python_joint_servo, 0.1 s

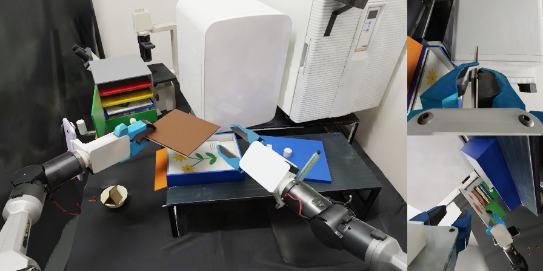R joints 29 45 -24 -5 -13 -87, 330 -92 304, 88 47 -6, -35 56 -75, 44. L joints 15 82 -60 90 -55 -31, 426 100 279, 72 -69 -7, 4 -6 100, 5. Camera -219 32 744, 79 -9 -61, -12 -99 -1
right.servo_j([0.507, 0.780, -0.413, -0.093, -0.224, -1.515])
right.gripper.move(0.044)
left.servo_j([0.260, 1.423, -1.046, 1.578, -0.954, -0.535])
left.gripper.move(0.005)

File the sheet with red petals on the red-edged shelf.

right.servo_j([0.274, 0.943, -0.326, -0.663, -0.707, -1.592])
left.servo_j([0.268, 1.430, -1.057, 1.560, -0.969, -0.555])
left.gripper.move(0.000)
